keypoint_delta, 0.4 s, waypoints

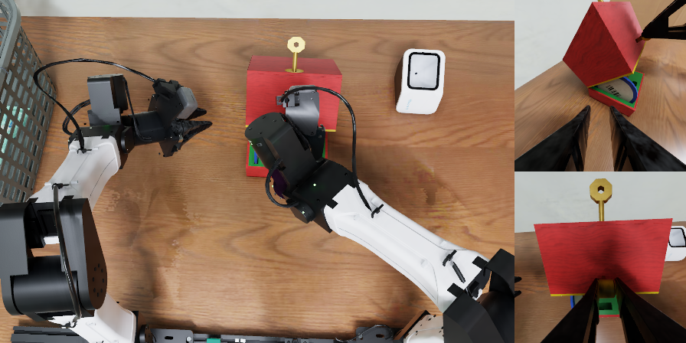R 57 692 361, 5 52 85, 100 0 -6, 22. L -112 742 385, 82 42 38, 42 0 -91, 26. Camera 893, -1 94 35, 100 1 0

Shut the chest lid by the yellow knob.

R501554450508510494499508495 L500500500498500504502500495
